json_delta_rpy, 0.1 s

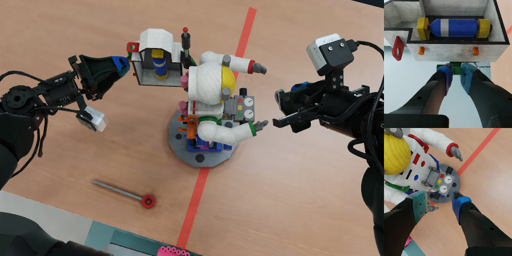R 347 -111 308, 38 58 -72, 64 -72 -25, 25. L 366 186 209, 67 -75 0, 0 -1 -100, 6. Camera 60 -38 912, 30 9 -95, 28 -96 0

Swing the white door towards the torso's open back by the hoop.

{"right": {"grip": 0.28}, "left": {"position": {"x": -2.7, "y": -1.2, "z": 0.9}, "rotation": {"roll": -0.1, "pitch": -0.1, "yaw": 1.4}, "grip": 0.00}}
